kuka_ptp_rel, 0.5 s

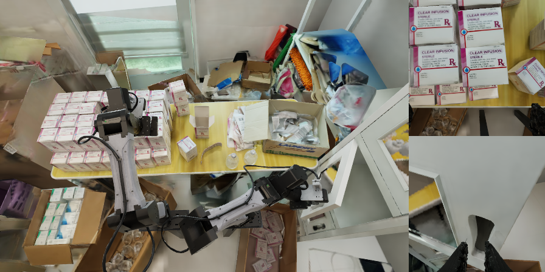R joints -64 41 27 -20 33 20, 28 -422 179, -18 -87 -47, -98 21 0, 17. L joints 11 76 100 -83 5 11, 278 197 322, 50 1 -87, -1 -100 -2, 94. Camera -135 -36 960, 50 1 -87, -2 -100 -2

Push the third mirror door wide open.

R: PTP_REL {A1 -40.39, A2 8.89, A3 14.61, A4 -8.56, A5 -46.33, A6 -31.54}
R: GRIP(15.4)
